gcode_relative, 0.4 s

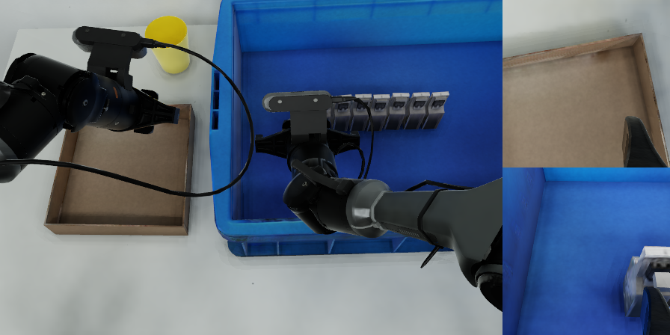R 376 -33 87, 84 1 -54, 2 -100 2, 15. L 341 196 166, 46 -7 -88, -17 -98 -1, 27. Camera -19 -1 715, 45 7 -89, 3 -100 -6

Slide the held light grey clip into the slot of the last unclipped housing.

T1 G91 G1 X-0.1 Y0.0 Z0.0 A0.0 B0.0 C0.0 S12.2
T2 G91 G1 X0.4 Y0.7 Z-0.3 A0.1 B-0.1 C-0.1 S27.5
